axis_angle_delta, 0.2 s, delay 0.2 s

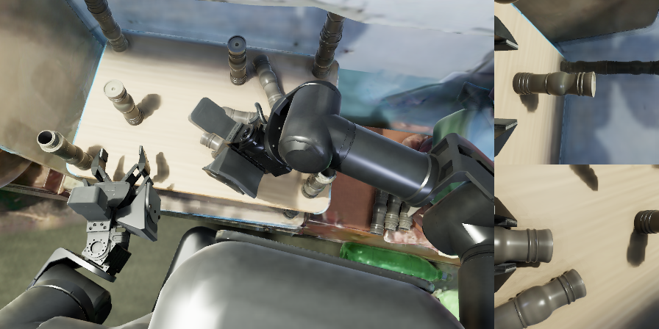R 372 136 340, 26 47 -85, 94 -34 10, 37. L 305 334 381, 95 25 -17, 26 -97 0, 72. Camera 129 30 1038, 29 6 -95, 20 -98 0

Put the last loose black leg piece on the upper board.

right position: 0.0 0.0 0.0; rotation: 0.13 -0.89 0.43 0.4; gripper: 5.8
left rotation: 0.35 0.80 0.48 0.2; gripper: 7.2
